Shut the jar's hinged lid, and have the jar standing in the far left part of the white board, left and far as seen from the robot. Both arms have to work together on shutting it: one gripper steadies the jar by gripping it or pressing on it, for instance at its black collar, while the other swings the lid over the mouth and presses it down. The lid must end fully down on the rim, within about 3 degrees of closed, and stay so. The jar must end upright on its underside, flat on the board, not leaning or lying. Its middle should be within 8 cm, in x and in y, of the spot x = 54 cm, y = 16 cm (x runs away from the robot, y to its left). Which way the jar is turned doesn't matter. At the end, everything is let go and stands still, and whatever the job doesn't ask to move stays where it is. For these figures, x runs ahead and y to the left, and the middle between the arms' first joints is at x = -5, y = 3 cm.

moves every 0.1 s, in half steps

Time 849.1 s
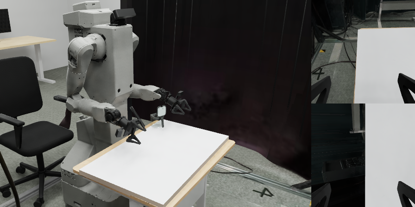C520 R482686628576536446470593520089e371676740 L552691732577538448443501418089e417676817

L490494521500506500500
R504496502 L477488545499514498500
R504496502 L458486573499520498500
R503496501 L439492585500524500500
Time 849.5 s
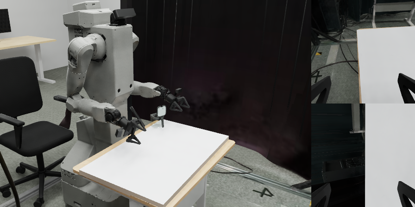C520 R482686628576536446470593520090e371676740 L548688741572536440436500423089e415671827

R503496501 L420494579500526500500
R503496501 L411496573500528500500
L403498567499528498500e432410578
L394500565499528498500e424406562
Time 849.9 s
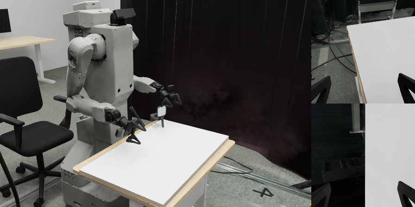C520 R482686628576536446470593520090e371676740 L534687753561534428424501435089e405658843

L387508558498528501500e421408547
L378516549498530501500e413418514
L380528533498530501500e400452452
L391538518498526501500
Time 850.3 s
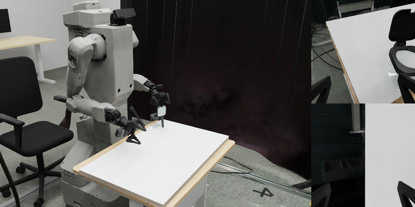C520 R482686628576536446470593520090e371676740 L513690761545533417412500452089e390645844

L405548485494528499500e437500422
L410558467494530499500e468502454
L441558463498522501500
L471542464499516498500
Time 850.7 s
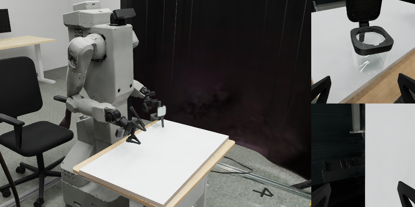C520 R482686628576536446470593520090e371676740 L497701755530531410405498468089e383646834

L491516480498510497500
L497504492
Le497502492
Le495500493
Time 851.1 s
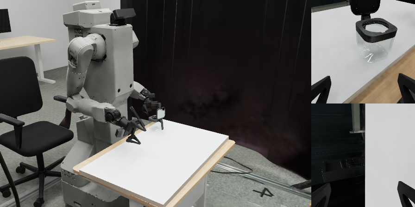C520 R482686628576536446470593520090e371676740 L497703753527530409404498471089e385648834

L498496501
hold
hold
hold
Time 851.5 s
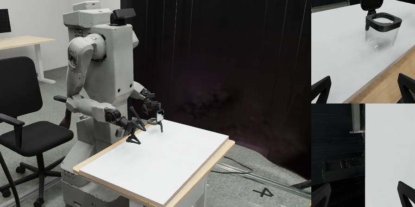C520 R482686628576536446470593520090e371676740 L497703753528529409404499471089e385648834

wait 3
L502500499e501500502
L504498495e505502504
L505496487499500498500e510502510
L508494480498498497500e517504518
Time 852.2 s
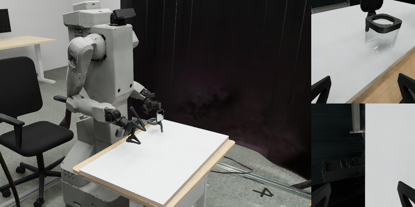C520 R482686628576536446470593520090e371676740 L497702751528529408404499470089e386648835

L511492473495500496500e522506521
L511490470495500496500e528508527
L514488467495498496500e533508531
L510488462e538506535
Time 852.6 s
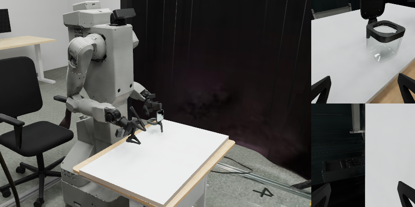C520 R482686628576536446470593520090e371676740 L499701745530526408405501469089e391649840

L509488460496500498500e542508537
L508486458493500497500e546508539
L505486461493498497500e550506541
L501490463e551504543
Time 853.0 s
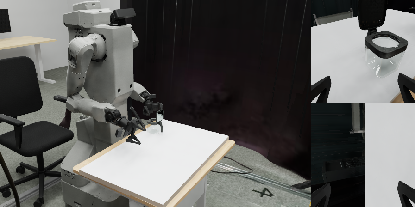C520 R482686628576536446470593520090e371676740 L500698737532522408405501468089e400650848

L497492463497500499500e555502542
L495492465497498499500e558502543
L492494467e561500543
L488498472498498501500e563498542
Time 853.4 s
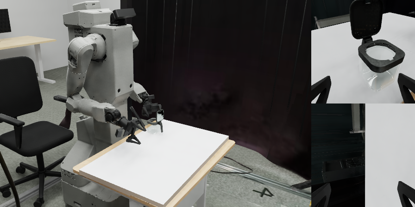C520 R482686628576536446470593520090e371676740 L498697730534520408406501465089e410650856

L487500477e563496539
L485504481501500502500e562494538
L487506487504498502500e564492536
L484506491e563490535
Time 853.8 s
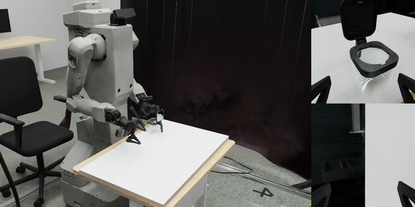C520 R482686628576536446470593520090e371676740 L494697726536521409407500463089e422649863

L482508495504498502500e559488533
L484510499504496502500e555488528
L484510501504498502500e554488526
L486510505506498501500e550488524
